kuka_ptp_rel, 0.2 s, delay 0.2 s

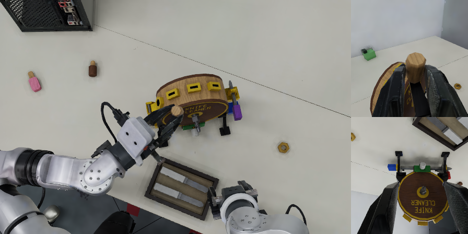R joints -97 -84 61 -33 -21 -54 58, 234 -91 191, 46 26 -85, -54 84 -3, 46. L joints -55 71 -32 -51 -92 23 51, 308 47 268, 89 -45 -7, -45 -89 -7, 20. Camera 105 -38 942, 28 11 -95, 37 -93 0

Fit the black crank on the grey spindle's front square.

R: GRIP(46.7)
L: PTP_REL {A1 -3.37, A2 -4.63, A3 -6.13, A4 1.29, A5 8.19, A6 5.21, A7 -6.15}
L: GRIP(0.0)
